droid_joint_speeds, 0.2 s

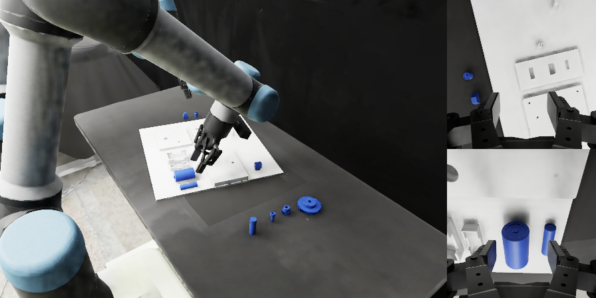R joints -175 -68 108 -103 -79 20, 423 -29 67, -45 16 -88, -31 -95 -2, 50. L joints -194 -80 115 -137 -95 16, 552 224 153, 17 -14 -98, -51 -86 3, 46. Camera 19 -702 660, 49 66 -57, 81 -59 0

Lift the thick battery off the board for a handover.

[0.07, -0.03, 0.03, 0.07, 0.06, 0.08, 0.41, 0.00, 0.00, 0.00, 0.00, 0.00, 0.00, 0.46]
